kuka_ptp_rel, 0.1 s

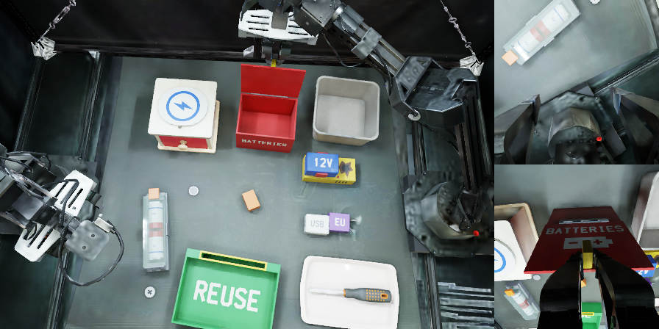R joints -35 37 -52 3 105 61, 278 -37 222, -5 2 -100, -8 -100 -2, 10. L joints -32 -38 36 1 82 -4, -90 305 221, -7 -11 -99, -88 48 1, 72. Camera -182 12 923, 30 0 -95, 4 -100 1

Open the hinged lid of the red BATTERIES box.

R: PTP_REL {A1 0.02, A2 -0.13, A3 0.32, A4 0.02, A5 -0.21, A6 0.03}
R: GRIP(0.0)
